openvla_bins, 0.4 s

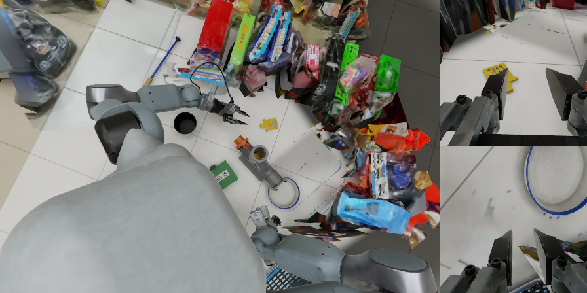R 228 316 1014, 29 2 96, 85 -46 -25, 23. L 129 -126 1083, 89 32 33, -28 95 -16, 38. Camera 1191, 0 -16 -99

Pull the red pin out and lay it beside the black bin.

128 128 128 128 128 128 59 107 153 92 130 134 182 98
